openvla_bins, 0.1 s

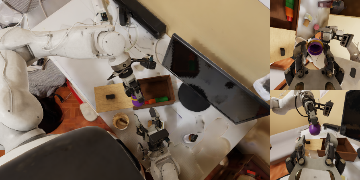R 35 88 841, -34 -94 3, 90 -32 31, 70. L 10 26 840, 38 76 53, 43 36 -83, 55. Camera 1041, 0 -27 -96

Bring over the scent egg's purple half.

128 128 128 128 128 128 152 129 128 128 126 128 128 30
